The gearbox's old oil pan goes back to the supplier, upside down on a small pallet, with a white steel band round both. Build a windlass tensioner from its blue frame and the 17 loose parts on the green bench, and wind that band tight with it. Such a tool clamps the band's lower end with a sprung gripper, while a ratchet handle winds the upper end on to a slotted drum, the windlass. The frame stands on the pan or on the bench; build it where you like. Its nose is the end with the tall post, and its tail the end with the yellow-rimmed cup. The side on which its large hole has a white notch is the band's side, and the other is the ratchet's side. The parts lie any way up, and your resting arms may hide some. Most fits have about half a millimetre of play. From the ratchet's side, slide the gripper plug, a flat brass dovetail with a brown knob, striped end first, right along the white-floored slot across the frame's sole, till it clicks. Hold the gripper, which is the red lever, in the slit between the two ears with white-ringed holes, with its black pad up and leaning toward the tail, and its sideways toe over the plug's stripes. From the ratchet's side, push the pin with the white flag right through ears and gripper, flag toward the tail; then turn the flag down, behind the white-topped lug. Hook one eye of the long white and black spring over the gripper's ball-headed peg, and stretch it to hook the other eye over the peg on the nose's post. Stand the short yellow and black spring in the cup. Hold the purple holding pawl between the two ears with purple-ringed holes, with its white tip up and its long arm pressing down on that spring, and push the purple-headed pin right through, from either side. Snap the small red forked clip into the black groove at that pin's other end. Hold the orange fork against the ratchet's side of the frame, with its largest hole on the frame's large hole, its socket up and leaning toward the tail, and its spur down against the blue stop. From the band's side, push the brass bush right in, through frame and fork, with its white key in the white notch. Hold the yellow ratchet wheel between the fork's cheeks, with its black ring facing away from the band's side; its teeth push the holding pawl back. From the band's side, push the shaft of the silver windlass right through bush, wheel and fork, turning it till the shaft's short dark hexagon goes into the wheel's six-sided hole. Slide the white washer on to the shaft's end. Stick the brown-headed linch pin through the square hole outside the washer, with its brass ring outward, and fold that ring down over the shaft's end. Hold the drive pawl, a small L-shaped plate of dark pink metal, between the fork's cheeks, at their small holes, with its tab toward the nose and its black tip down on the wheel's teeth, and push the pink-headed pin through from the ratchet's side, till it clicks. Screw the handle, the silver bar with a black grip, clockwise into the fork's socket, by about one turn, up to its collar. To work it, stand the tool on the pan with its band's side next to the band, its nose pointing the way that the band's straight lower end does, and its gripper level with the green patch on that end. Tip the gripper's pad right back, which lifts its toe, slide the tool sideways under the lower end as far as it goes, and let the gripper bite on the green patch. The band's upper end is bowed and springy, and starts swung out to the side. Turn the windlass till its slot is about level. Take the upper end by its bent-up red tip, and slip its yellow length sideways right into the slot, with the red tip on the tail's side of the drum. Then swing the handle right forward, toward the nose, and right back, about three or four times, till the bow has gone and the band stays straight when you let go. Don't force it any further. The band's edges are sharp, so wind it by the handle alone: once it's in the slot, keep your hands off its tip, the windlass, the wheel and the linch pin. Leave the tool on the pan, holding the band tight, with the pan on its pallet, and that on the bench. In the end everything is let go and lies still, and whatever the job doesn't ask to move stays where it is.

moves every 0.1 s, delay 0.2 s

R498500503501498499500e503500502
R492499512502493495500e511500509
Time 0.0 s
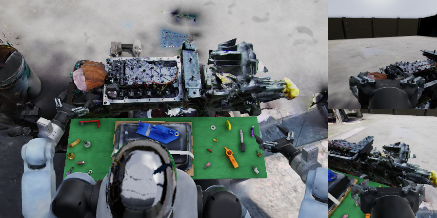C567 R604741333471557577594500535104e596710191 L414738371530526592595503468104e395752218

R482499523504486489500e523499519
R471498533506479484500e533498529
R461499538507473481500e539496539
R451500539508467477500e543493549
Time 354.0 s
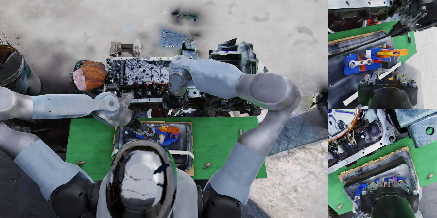C567 R509769353487596474588500453015e579649324 L493768328561577480572436472039e375662316

R511499493498518494500 L486491502505509494500
R512500493498518494500 L487491504505509493500
R512500492499518495500 L487490503505509493481e492498487
R512501492499519495500 L488490503505509493481e496492490
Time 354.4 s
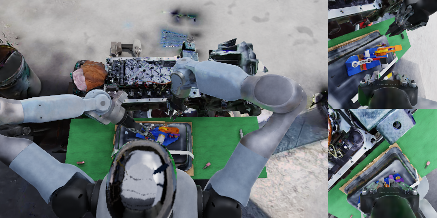C567 R513769351488596475572492431015e581646321 L488763327565572476560432457039e371661310

R511501490498518495510 L485492504505509494486
R511501490498518495510 L485493503505509494500
R511502490499519495507 L485493503505509493500e495497491
R511502490499518495500 L486493502504509493500e500491494
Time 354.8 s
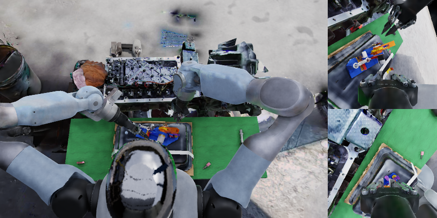C567 R517769348488597477550486414023e584644318 L483759327568568471546431444021e368661306

R512503489498518496500 L482495503504509494500
R512503490498518496500 L483495503504509493500
R512503489498519495500e503492491 L482496503504508492500e502491498
R511503489499519495500e500489491 L482497501503509493500e507486501
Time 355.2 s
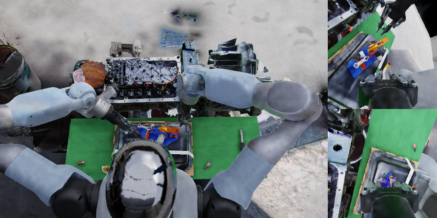C567 R522769345488597479524482405024e587642315 L478756326570562465529430434020e366661303

R513504489499518495500 L478499500504509494500
R513504487498518495500 L479499501504509493500
R513505487498518496500e498488491 L477500499503509493500e501500501
R512505487499518496500e493484490 L477501499503509493500e501500502
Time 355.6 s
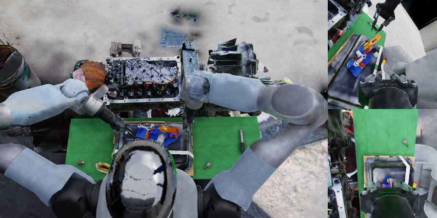C567 R526770341489597480495480402024e588640311 L470754324571556458510432428020e367660303

R515505488499518495500 L473504498502509493500
R514506486498518495500 L472505497502509492500
R512506486498519496500e494488492 L469510496502508493500
R511506486499519496500e487482493 L467511495502507493500
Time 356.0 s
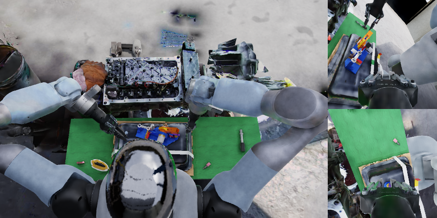C567 R531772338489598482467479408024e588636308 L460755322570549449491435425020e366662303

R515506488499518495500 L466513493501506494500
R514507485498518496500 L466515493501505494500
R509504490499510497500e483486498 L479510497501502497500
R508504490499510497500e474481499 L479512496501501498500e499502499
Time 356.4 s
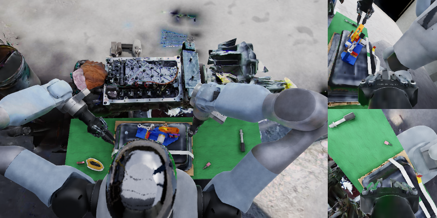C567 R535775333489598484442480421024e585632305 L448758318569543443476439425020e364666302

R511505490499515496500 L473514493502502497500e498503498
R510506490499511497500 L478513495
R508505489499511498500e478488501 L479513496501499499500
R510506488499516497500e472485501 L474517493503499498500
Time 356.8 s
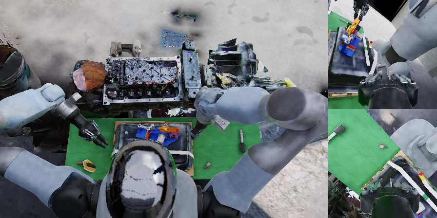C567 R538776331490598485429482432024e580627304 L440763316570542442473441424020e362668300

R511505490499510497500 L480514495
R509506490498510498500 L481513495502497500500e498498495
R509507489498516497500e490496501 L475517493503497500500e497498491
R508505490499511497500e489496501 L479514495502497501500
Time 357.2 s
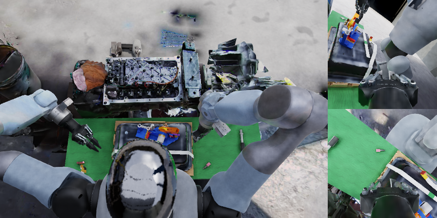C567 R541778328489598486418483446024e574624304 L432768313572543445472445421020e359671296

R509505489499510497500 L480515496503496501500
R509507489499516498500 L475518496506494501500e492502481
R508506490499511498500 L481514496504495501500e497497491
R508506489499511498500 L481514496505495502500
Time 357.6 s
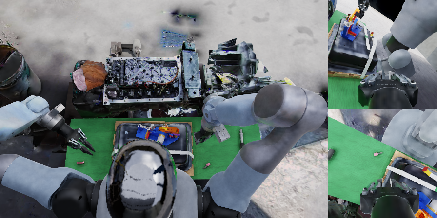C567 R544780325490599487408486465024e572623304 L423775310574546451477449417020e357671291

R509508488499516497500 L477518497507492502500
R511510485498518497500 L475521493508490502500
R511511484498518497500e513507501 L475520495509490503500e500486487
R511511484498519497500e516508500 L477517496509491504500e504480495
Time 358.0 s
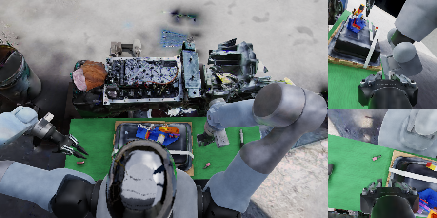C567 R547783322491599489402489485024e572623304 L415782308577552463487456411020e355670283

R508511484498519498500 L477516494508491504500
R509511485498519498500 L481515494509491504500
R510512484498519498500 L481514494509491505500
R510512484498519498500 L483512494508492504500e500491485
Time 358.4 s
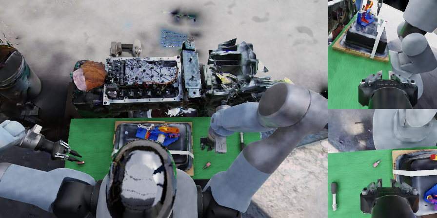C567 R551787318491599491401493513024e576626305 L406789307578560481501469405020e356665279

R509512484498519498500 L484512494508492504500e497496481
R508512485498519498500 L487512498510491504500
R508512485498519498500 L487510496509491504500
R508513486498519498500e519513501 L487509495508492504500e498497482
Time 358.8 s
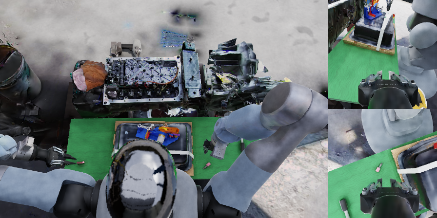C567 R555792314492599492409496540024e580629306 L400794306575566499514483403020e356661275

R508513486498519499500e521514500 L487510495508492504500e496501472
R506513487498519499500 L492511501509492503500
R506512487498518499500 L496511500507494502500
R503508490498510499500 L500507500503497501500
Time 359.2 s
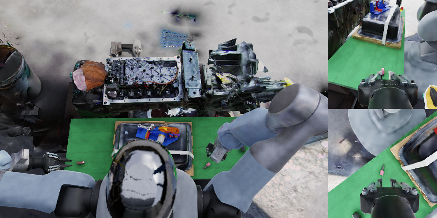C567 R559797311492600494424498564024e585633307 L394798305570570516526496404020e356660269

R501508493499504500500 L501506500
R499509496e507511505 L501506501
R499510496 L501507501501500501500
R500508497 L499506501e497506490
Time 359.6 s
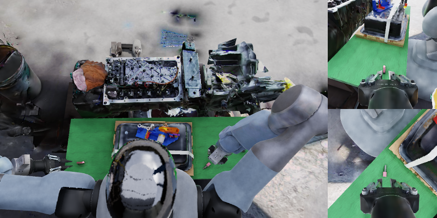C567 R559800309492600494430499572024e588637308 L395800305569570519528499404020e355662266

R500507498 L500505500e497506489
R499506498499501500500 L501503501
R499506498 L500504501501499500500
R500506498 L499505500
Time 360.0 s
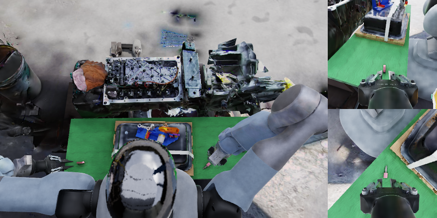C567 R559803309492599493431499572024e590640310 L395802305568570520529500404020e354664264

R500505498 L499504499
R500503499 L499502500e499503493
Le499502493
L499501501
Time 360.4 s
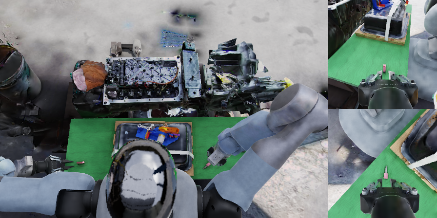C567 R560804309493599493431500572024e590641311 L395803305568570521529500404020e354665263

R499500498
R499500498
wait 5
R499502499500502500500 L502501501
R499505499500503500500 L504501502500501500500
R499506498500504500500 L506500503
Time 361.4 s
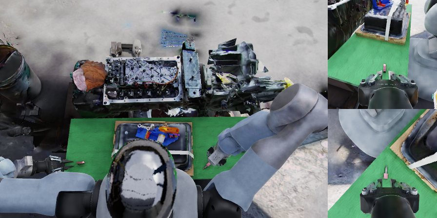C567 R560804309493599493432500573024e591642311 L395804305568570521529500404020e354665262

R499504499500503500500 L506499503
R499504501500502500500 L506500503500501500500
R500505501500503500500 L506501503e499505493
R501506501500503500500 L507500504501502500500e498506492
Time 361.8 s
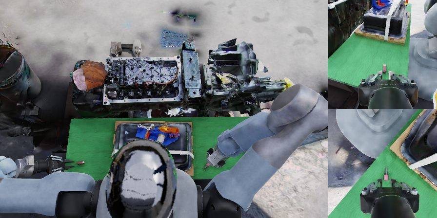C567 R559806308492599493434500575024e592644312 L396804306568571520528500404020e354666261

R500505501 L507500503
R500505502 L506501503
R500505502501501500500 L506502501
R501504501 L505502501
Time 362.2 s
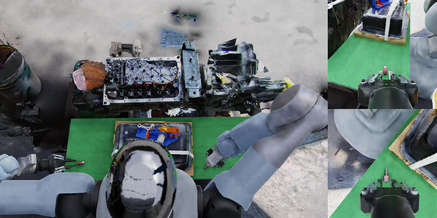C567 R558808307492599493436500577024e593646313 L398805307568571519527501404020e353667260

R501503500 L504501501
R501503501 L504501501
R501503501 L504501501
R501503502 L504501501e499506494
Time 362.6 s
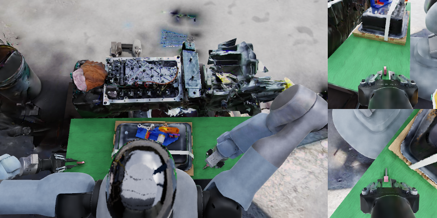C567 R558809307491599494437500577024e593648314 L399806307568571519527501404020e353668260

R501503502 L504502501e499506494
R501504502 L504501502
R501503502 L503500501
R501501502 L502500501
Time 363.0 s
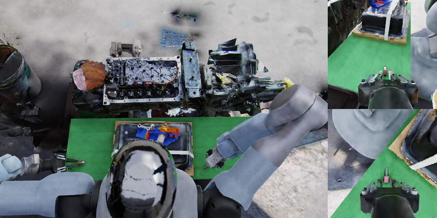C567 R558810307491599494437499577024e593649314 L400807307568571519527501404020e353670259

R501500502 L502500501
R501500502
R501500502
R501500502
R501500502
R501500502
R501500502
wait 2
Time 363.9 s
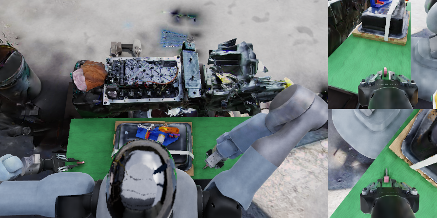C567 R559811307492599494437499577024e593649315 L400807307568571519527501404020e353670259

hold
R500500500500501500476 L500500500500500500480
R500500500500501500476 L500500500500500500480
R500500500500500500485 L500500500500500500488
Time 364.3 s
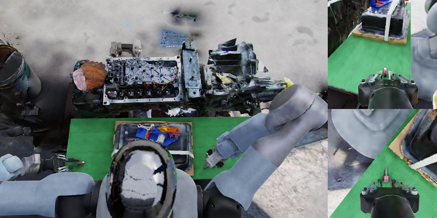C567 R559811308492599494437499578016e593649315 L400807307568571519527501404012e353670259

R500500500500500500489 L500500500500500500494
R500500500500500500489 L500500500500500500494
R500500500500500500489 L500500500500500500494
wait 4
R500494500 L500491500
R500488500 L500482500
R497483500 L502471502
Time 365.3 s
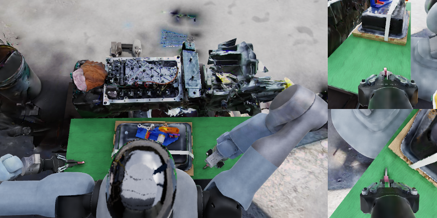C567 R559810308492600495437499578012e593647314 L401806307568570519527500404008e353668258

R495482502500499501490 L506466503500501501494
R495485503501498502490 L507472503
R495486505502498502490 L511472505501502502494
R493485507502498503490 L514469504501503502494
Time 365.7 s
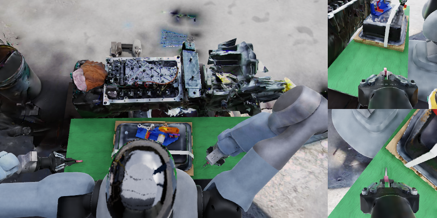C567 R558804310491599496436497577012e592642309 L402794308568571519526501403008e356660254

R492483509502498504490 L516464506501503502494e512478479
R491483513503497504490 L517466505501503502494e513480479
R489483516505496505490 L518465508502503502494
R488484516505496505490e507492481 L518466506501503503494
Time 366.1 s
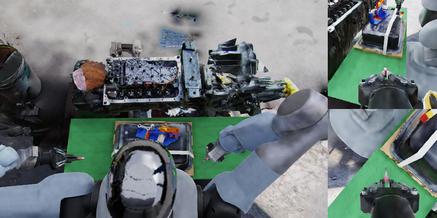C567 R555797315486599499434491575012e593637304 L407782309566574516522502403008e361651248

R488484515504497506490e508494482 L519467506501503503494
R487483516504497506490 L521467506501503503494
R489483519505497505490 L520468506501503502494
R488483518505496506490 L521469507501504502494
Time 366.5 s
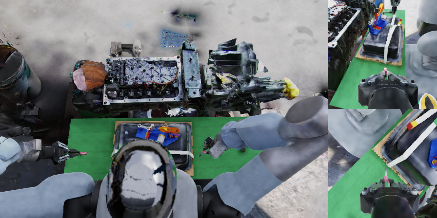C567 R550791321478597504432481570012e594633297 L415769312563576515519503402008e367644242

R487483518505496506490 L521470507501504503494
R489484519505496506490 L522469507501504503494
R488483518505496506490 L523471507501504504494
R488483518505496506490 L524472508501504504494e511488497
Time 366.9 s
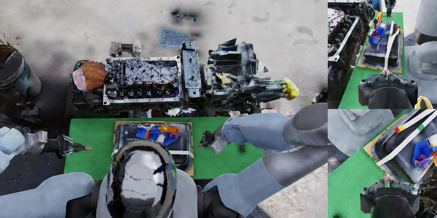C567 R544784328469595509430471565012e596631292 L423757315561578512515504401008e372639238

R487483518505495506490 L525472507501504503494e509489499
R487483518505496506490 L525475506500505504494
R487482518505496506490e511505488 L526477507500505504494
R487483517505495507490e512507489 L527477508501505503494
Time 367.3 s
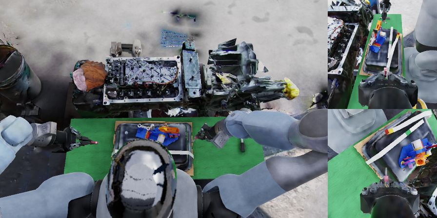C567 R539777335460591513429460558012e598631288 L432746318557581510510505401008e375636237

R487484516505495507490 L528479508501505503494
R488484515505495507490 L530481508500505504494
R488484514504495507490 L531482508500505504494
R488486514504495507490 L532484508500506504494
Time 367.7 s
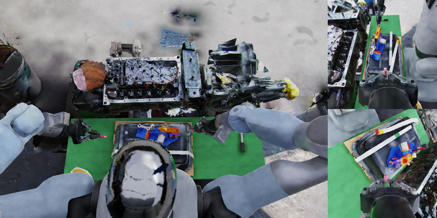C567 R533770341450585516430449550012e602633285 L443738322554584507504506400008e374634241

R488487514504495507490 L533487509500506504494
R489488512504495507490 L533488511500506504494
R489489511504495507490 L534492511500506504494
R489490509503495507490 L534496511500506504494
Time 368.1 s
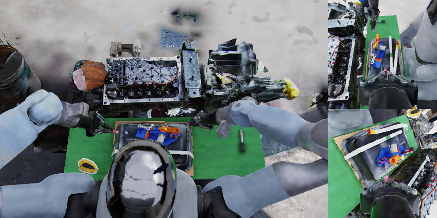C567 R528764347440579517432440541012e605637284 L456732326549587503497506400008e375631254

R489491509503495507490 L534498510500505504494
R490492509503495507490 L534502510500505504494
R491494507503495507490 L534506510500506504494
R491495507503495507490 L533508510499506504494
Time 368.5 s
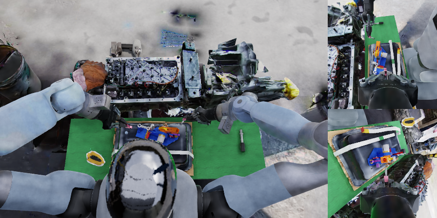C567 R524760350431571515436431533012e609641285 L470731330545589501490506401008e383623270

R491498505502494507490 L533511509499505504494
R492500504502494507490 L533515509499505504494
R493502504502495507490 L532517508499506504494
R494505503501495507490 L531519508499505503494
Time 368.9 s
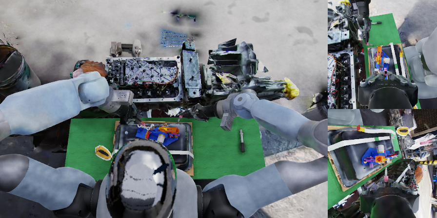C567 R520758352423563512441423525012e612648288 L483735334539592497482504402008e397618286

R494508501501494507490 L530522507500505503494e532504539
R495509501501494507490 L529523506499505503494e529508539
R495511499500495506490e495511520 L527524504499504502494
R496512499500497505490e492506520 L523524505499503502494
